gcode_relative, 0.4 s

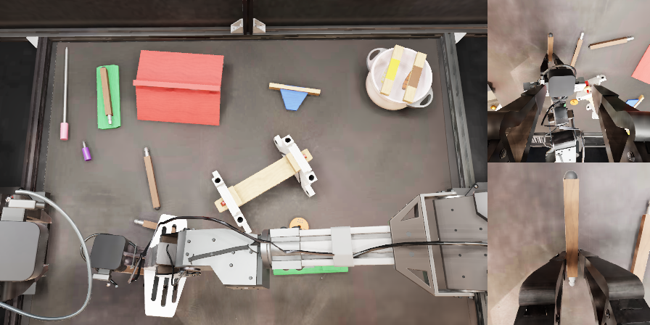R -54 163 45, -19 42 -89, 97 -6 -23, 11. L -2 252 261, 0 -30 -95, 100 0 0, 49. Camera 4 -1 705, 20 1 -98, -1 -100 -1

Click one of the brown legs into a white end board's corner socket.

T1 G91 G1 X20.1 Y5.6 Z21.8 A14.5 B1.8 C-5.9 S0.0
T2 G91 G1 X0.0 Y0.0 Z0.0 A0.0 B0.0 C0.0 S50.1
